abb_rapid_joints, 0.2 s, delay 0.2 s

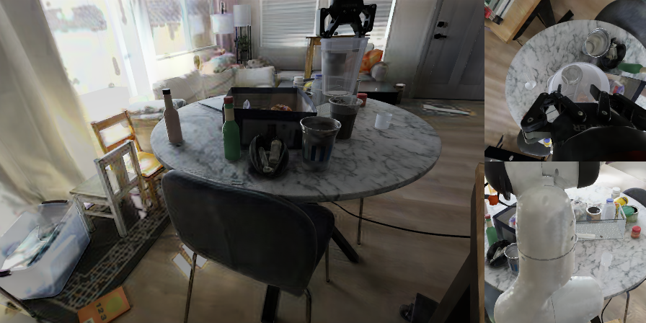R joints -2 -1 -11 -121 -1 119 29, 517 -122 267, -5 -1 -100, 68 73 -4, 72. Camera 271 570 332, 58 -65 -49, -76 -64 -4
MoveAbsJ [-2.0,-0.8,-11.0,-121.3,-0.8,119.3,29.3], vmax, fine, tool0;
g_MoveTo 72.5;

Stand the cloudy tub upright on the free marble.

MoveAbsJ [-3.1,-14.4,-12.4,-140.3,-3.8,127.4,20.5], vmax, fine, tool0;
g_MoveTo 80.5;
